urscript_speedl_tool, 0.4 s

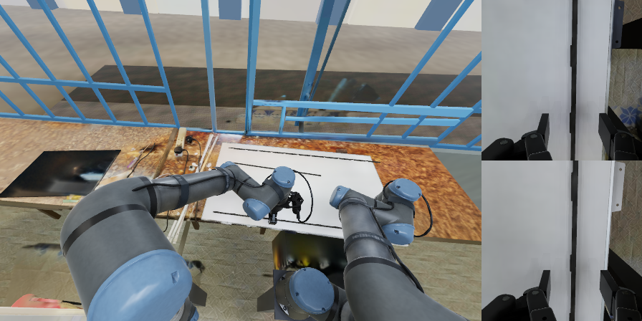R 525 785 294, 3 100 -1, -13 0 -99, 49. L 157 796 344, 2 100 0, -13 0 -99, 49. Camera 899, 2 77 64, 100 -3 0

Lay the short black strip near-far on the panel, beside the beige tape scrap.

speedl(in_tool([0.000, 0.002, -0.013, 0.00, 0.00, 0.00]), a=5) # right
rq_move(111) # right
speedl(in_tool([0.001, -0.003, -0.014, 0.00, 0.00, 0.00]), a=5) # left
rq_move(110) # left
